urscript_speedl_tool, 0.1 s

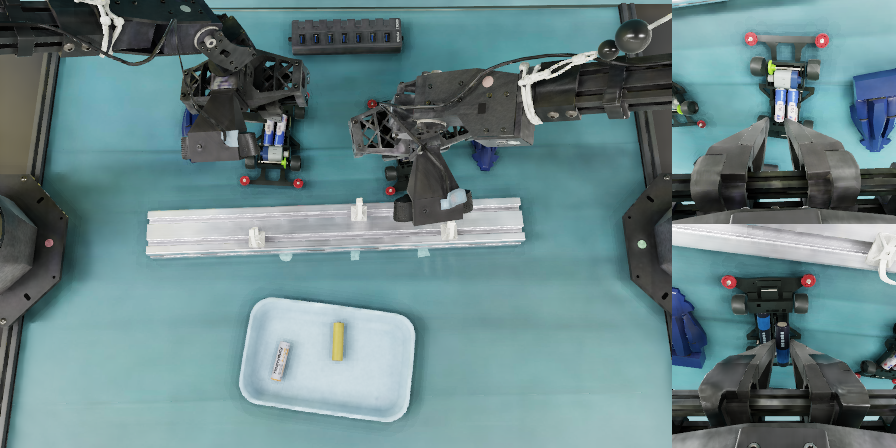R 88 737 323, -4 98 21, -99 0 -16, 13. L -92 721 351, 22 98 -2, -97 22 4, 15. Camera 792, 0 96 27, 100 0 0

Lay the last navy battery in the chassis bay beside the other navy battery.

speedl(in_tool([0.000, -0.002, 0.010, 0.00, 0.00, 0.00]), a=5) # right
rq_move(255) # right
speedl(in_tool([0.000, 0.000, 0.000, 0.00, 0.00, 0.00]), a=5) # left
rq_move(197) # left
